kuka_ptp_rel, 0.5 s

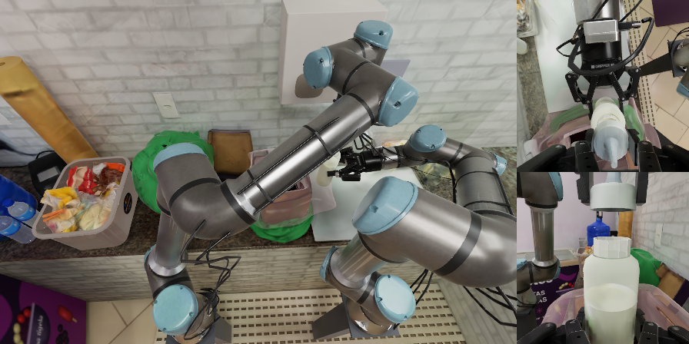R joints 51 -94 111 -44 -37 22, 405 -192 322, 8 96 -27, 100 -8 -1, 56. L joints 27 -66 42 -66 -90 -143, 405 -191 455, 0 0 -100, -99 17 0, 41. Camera -116 73 967, 62 -2 -78, -4 -100 -1

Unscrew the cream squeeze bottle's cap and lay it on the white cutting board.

R: PTP_REL {A1 -15.83, A2 -2.68, A3 3.76, A4 5.14, A5 -14.46, A6 -8.85}
R: GRIP(45.1)
L: PTP_REL {A1 0.95, A2 15.53, A3 -21.44, A4 5.92, A5 0.00, A6 0.96}
L: GRIP(29.5)
